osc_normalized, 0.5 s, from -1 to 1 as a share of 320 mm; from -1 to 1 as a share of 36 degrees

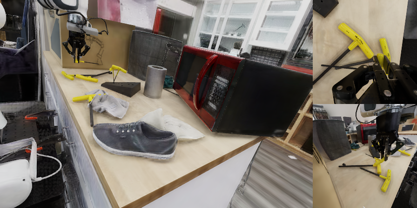R 357 307 104, -3 -3 -100, -100 3 3, 14. Camera 136 -652 294, 62 69 -37, 78 -59 19

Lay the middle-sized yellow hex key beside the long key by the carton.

[-0.013, 0.198, -0.165, 0.012, 0.009, 0.113, 0.99]
